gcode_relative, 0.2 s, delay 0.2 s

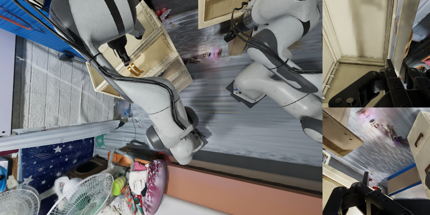R 241 -357 683, 46 -1 -89, -1 100 -1, 88. L 436 123 935, 8 46 -88, -98 18 0, 15. Camera 5 21 1372, 30 25 -92, -63 -67 -39

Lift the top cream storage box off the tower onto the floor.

T2 G91 G1 X-8.8 Y7.0 Z8.5 A0.0 B0.0 C0.0 S0.0
